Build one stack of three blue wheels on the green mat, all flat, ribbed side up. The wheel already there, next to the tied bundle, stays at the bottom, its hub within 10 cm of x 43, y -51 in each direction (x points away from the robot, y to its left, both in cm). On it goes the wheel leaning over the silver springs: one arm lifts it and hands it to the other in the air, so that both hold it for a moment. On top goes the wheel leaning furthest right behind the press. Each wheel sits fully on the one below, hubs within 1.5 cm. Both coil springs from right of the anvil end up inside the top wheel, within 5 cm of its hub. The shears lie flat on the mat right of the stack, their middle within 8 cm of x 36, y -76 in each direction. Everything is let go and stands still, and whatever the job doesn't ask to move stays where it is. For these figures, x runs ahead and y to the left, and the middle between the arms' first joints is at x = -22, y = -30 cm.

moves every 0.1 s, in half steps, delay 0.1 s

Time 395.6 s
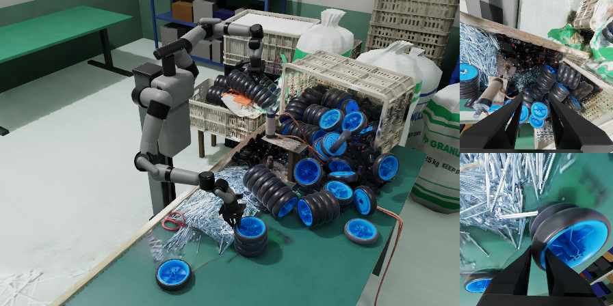C534 R508801555520597484595477478023e414747599 L537719734517598509531486594044e467663773

R504506499
R505508503
R505506503
R504504501
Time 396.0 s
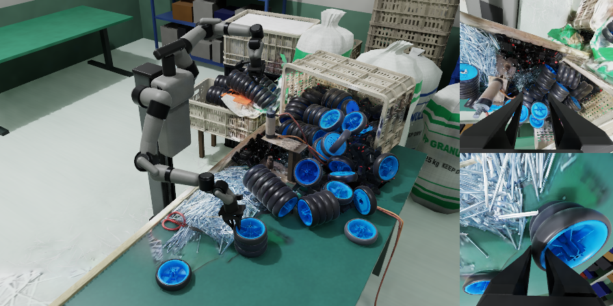C534 R508802555520597484594476477023e414747599 L537719734517598509531486594044e467663773

R504502501
R504502501
R502502501
R502502501
R502502501
R502502501
R502502501498500501520
R502502501498500501520
R502502501500500500518
hold
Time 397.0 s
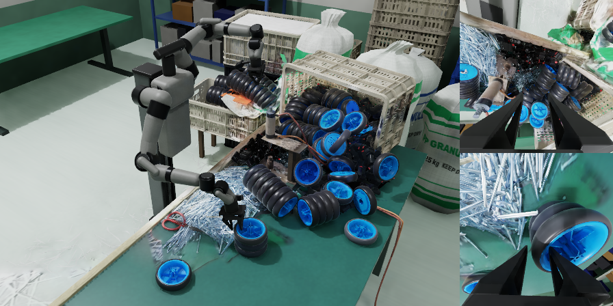C534 R509802555520597483595476478040e414747599 L537719734517598509531486594044e467663773

hold
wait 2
R501484502
R499472502
R496450507500498500500
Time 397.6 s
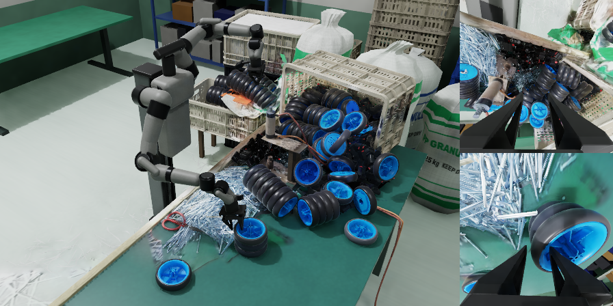C534 R509801556521596483595476478041e414747599 L537719734517598509531486594044e467663773

R489438505499496502500
R489454512498492501500
R490482522500486500500e476474482
R489496526501484502500e477472480
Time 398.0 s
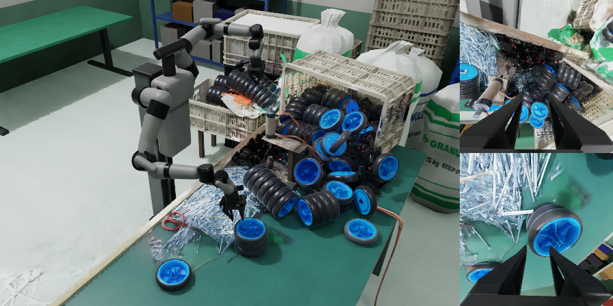C534 R509790558523596484595474482041e411745597 L537719734517598509531486594044e467663773

R489498526499484502500
R498492520498488501500
R499496523500486500484
R494500529500484500484
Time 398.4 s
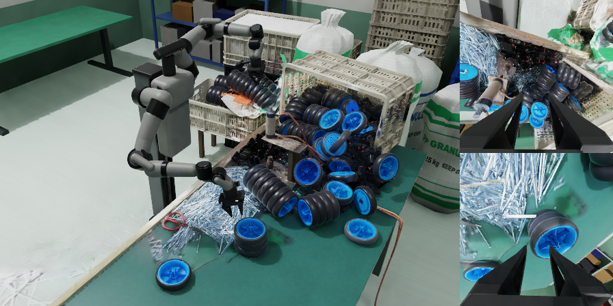C534 R509789562524596485596475491037e408741595 L537719734517598509531486594044e467663773

R495498533500482500491e484480488
R493504533500484500500e484478488
R492502530499484502500
R496496516498490501500
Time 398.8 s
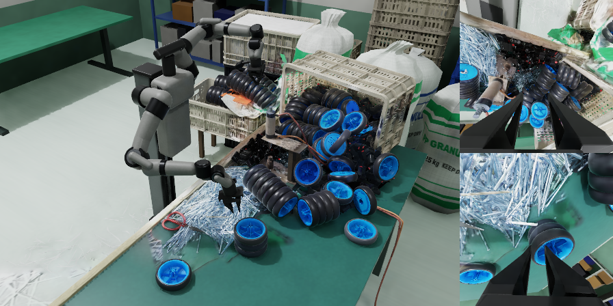C534 R508789569525596488597475502024e406739593 L537719734517598509531486594044e467663773

R497496518500488500500
R495498526500484500500
R498498534500482500500
R496500535500482500500
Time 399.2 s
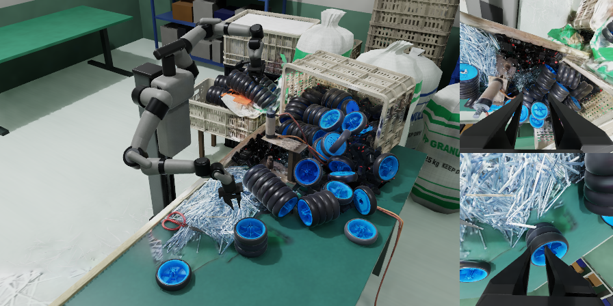C534 R508788573527596490596474511024e405737593 L537719734517598509531486594044e467663773

R495502533500484500500
R496500520500490500500
R494504523501488502500e494488493
R494504527501486502500e494486493
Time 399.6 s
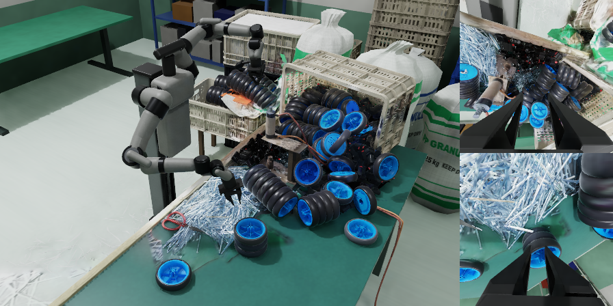C534 R508787578528596492594474520024e404736592 L537719734517598509531486594044e467663773

R495498533500482500500
R498492530499482498500
R497494530500482500500
R496500520500490500500
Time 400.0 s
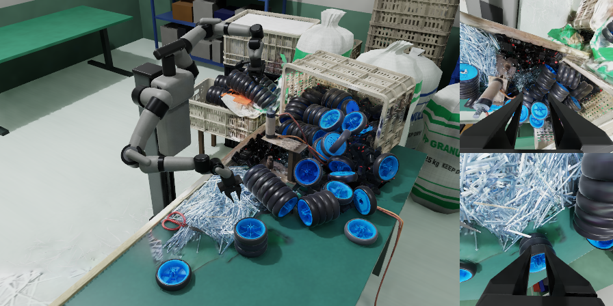C534 R508787583529596495592474530024e403735591 L537719734517598509531486594044e467663773

R498498520500490500500
R497498526500486500500
R495498533500482500500
R497496532499482498500
